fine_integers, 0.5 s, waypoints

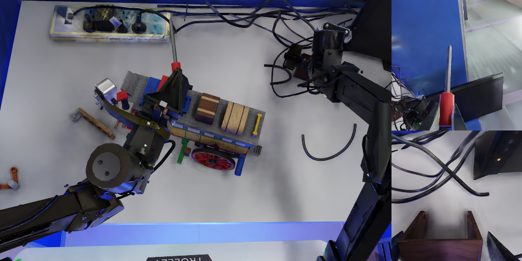R 507 -360 48, 63 -27 -73, -39 -92 0, 86. L 308 -1 320, 90 -41 15, -23 -14 96, 14. Camera -4 10 856, 38 -7 -92, -4 -100 6
50711,-36006,4778,27352,-5638,10815,8592,30790,-145,32037,13596,6758,11192,1449

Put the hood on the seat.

50982,-35861,4871,27435,-5391,10886,8665,30789,-141,32008,13603,6760,11194,0
